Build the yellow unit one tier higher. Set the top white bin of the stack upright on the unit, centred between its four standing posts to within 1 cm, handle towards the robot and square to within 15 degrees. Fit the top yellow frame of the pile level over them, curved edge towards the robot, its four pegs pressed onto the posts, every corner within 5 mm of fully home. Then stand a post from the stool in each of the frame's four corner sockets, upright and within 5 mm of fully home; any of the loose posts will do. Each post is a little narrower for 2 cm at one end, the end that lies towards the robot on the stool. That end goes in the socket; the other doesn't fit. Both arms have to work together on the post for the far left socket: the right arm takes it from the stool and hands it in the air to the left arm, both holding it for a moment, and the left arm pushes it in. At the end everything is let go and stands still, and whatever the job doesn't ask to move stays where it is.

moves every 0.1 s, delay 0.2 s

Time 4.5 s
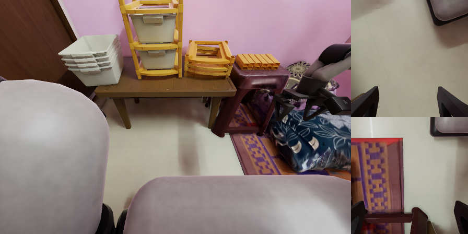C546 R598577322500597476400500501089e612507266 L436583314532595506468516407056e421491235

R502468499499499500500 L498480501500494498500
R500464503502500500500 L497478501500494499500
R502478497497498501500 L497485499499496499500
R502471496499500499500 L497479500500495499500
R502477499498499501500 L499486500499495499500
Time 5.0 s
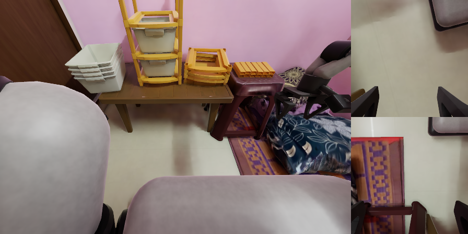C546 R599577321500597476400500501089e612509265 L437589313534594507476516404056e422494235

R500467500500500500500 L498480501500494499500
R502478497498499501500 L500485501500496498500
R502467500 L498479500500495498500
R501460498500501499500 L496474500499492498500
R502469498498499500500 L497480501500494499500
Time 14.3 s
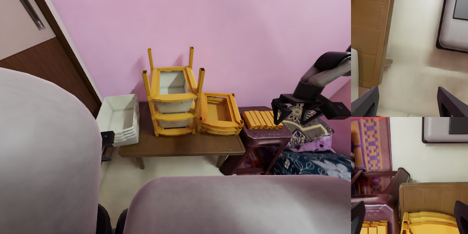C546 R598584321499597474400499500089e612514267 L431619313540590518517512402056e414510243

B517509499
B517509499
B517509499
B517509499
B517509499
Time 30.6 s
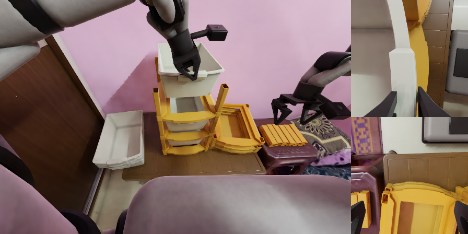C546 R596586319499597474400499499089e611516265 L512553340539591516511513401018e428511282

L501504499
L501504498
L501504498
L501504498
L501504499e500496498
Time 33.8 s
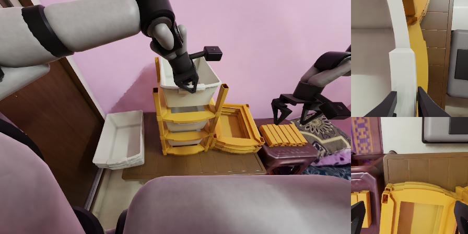C546 R596586319499597474400499499089e611516265 L512565340540590515510512401018e426516283

L501505499
L500505499
L500505500e500498498
L500506499e500497498
L500504500
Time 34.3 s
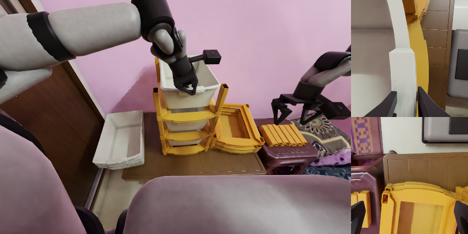C546 R596586319499597474400499499089e611516265 L512567340540590515510512401018e426517283

L499504500
L499505501
L500505500
L500503500
L500503500
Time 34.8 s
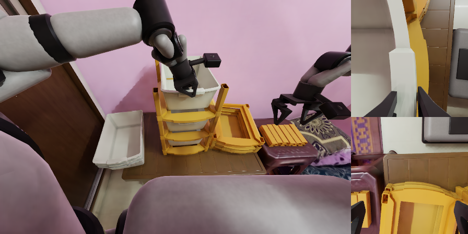C546 R596586319499597474400499499089e611516265 L513569340540590516509513401018e426516283

L500502500
L500502500
L499502500
L499502500
L499502500
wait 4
L500500500500499500528
L500500500500500500528
L500499499500500500520
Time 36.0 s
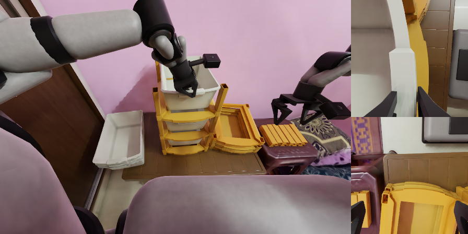C546 R596586319499597474400499499089e611516265 L513569341541590516510513401024e426517283

L501499498
L502499498
L501498499
L501499499
R500502501 L501493499
R500505502502500500500 L501487499
R500507503 L500484498
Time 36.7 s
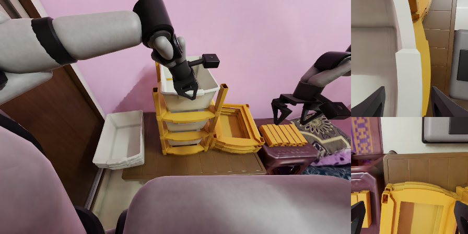C546 R596586319500597474400499499089e611516265 L512569341541590516510513401044e426516283

R500509500501501500500 L500481500
R501510499 L500483500
R500508500501501500500e499497499 L499483501
R500507501502501500500e499496499 L499483502
R499503504 L498485502
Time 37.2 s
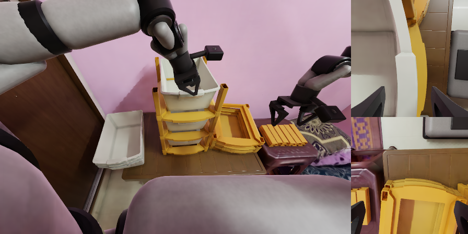C546 R596590320500597477400500499089e613519264 L513562340541590515509512401044e427513282

R499503504502501500500 L497486500500499499500
R500507501502501499500 L495485499500499498500
R500508501 L493483499501498498500
R500507501501501500500 L494483498
R501508501502501500500 L495484498501499498500
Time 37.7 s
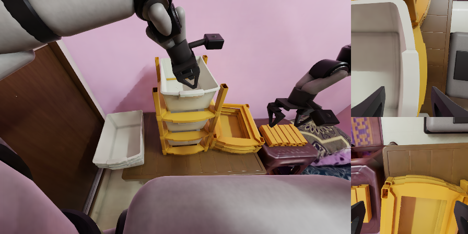C546 R596592322501598481400501500089e613519263 L511556340542589516511512401044e426510279

R500507501 L495485498
R501507500501501500500 L491489497501498495540
R500507501501501500500 L488492495501497493540
R500506502502501500500 L484496497501495492531
R500507502 L484497498501495492512
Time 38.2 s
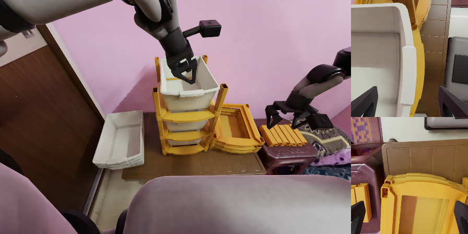C546 R596596323500599484400500501089e615521263 L508550338547586518514513402078e423508273

R500506501501501500500 L488496498501496494500e492492477
R500506501502501500500 L488497498501496495500e493490475
R499505502 L486496497502496494500
R501507501502501500500 L483496498503495494500
R500507502 L484499495501496494500
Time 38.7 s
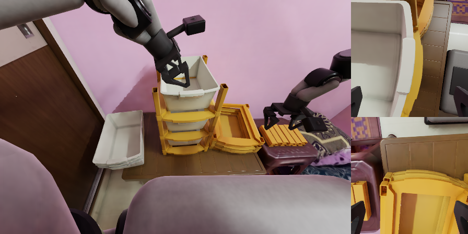C546 R596599323500599487400501502089e616522262 L502548336556579523522513403089e417506262

R500507501502501500500 L485500496500496494500
R500507502 L485499496500496493500
R500506502502501500500 L485499495501496493500e500491470
R500507502 L484499495501495493500e502491469
R500506502502500499500 L484494497502495494500
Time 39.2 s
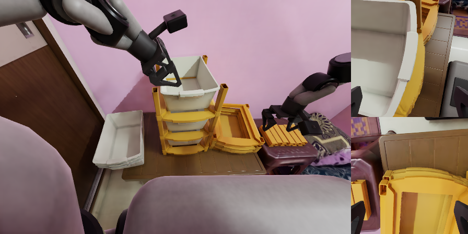C546 R596602324500599490400500504089e616524261 L496547334563573527528511405089e415504250

R500506502 L484492499503495494500
R499506502502501500500 L485498496501496494500
R500507503 L486499495501496493500
R500507502502501500500 L485499495501496493500
R500506503503501500500 L485500493501496493500
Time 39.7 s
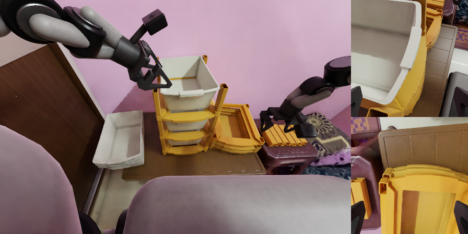C546 R597606326501600493400501505089e617525261 L488546332569564535537511408089e416502236

R499505502 L486499494501496493500
R501506502502500500500 L487499494500496493500
R500507503 L487499494500496493500
R499507502502501500500 L487500493500496493500
R499506502e499497500 L487500492501497493500
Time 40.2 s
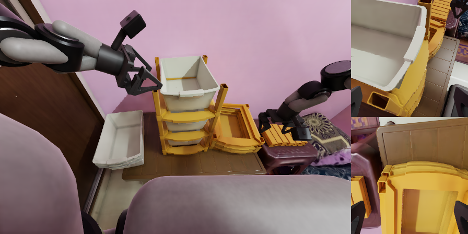C546 R597609327501600496400501506089e617526261 L482545329573554541544508410089e418501226

R499505502502500500500 L487500493501497493500e504506482
R501504504503500499500 L487501493501496494500e504508483
R500505506503501500500 L487494496503497495500
R498506503502501500500 L490492495504498495500
R500507502 L485501493501496494500
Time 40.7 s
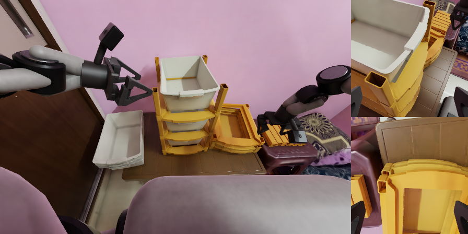C546 R597612328501600500400501507089e617526260 L476546325577544545549503413089e421502217

R499507502502500500500 L484501494501496493500
R499505501 L489501497501497496500
R498504501502500501500 L489502496500498497500
R500504503 L489501494501498496500
R500506502502500500500 L485503493501497495500
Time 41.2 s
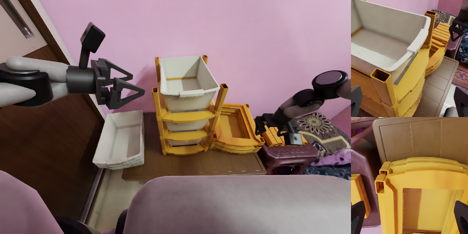C546 R597615329501600503400501508089e617527260 L471546322579537549553500415089e423503211

R500507503502501499500 L484503493501496495500e504507487
R499507502502501500500 L485503493500497495500e504508487
R500507502502500500500 L487499493502498495500
R499506501 L489496495503498496500
R499506502502500500500 L487502493501497495500
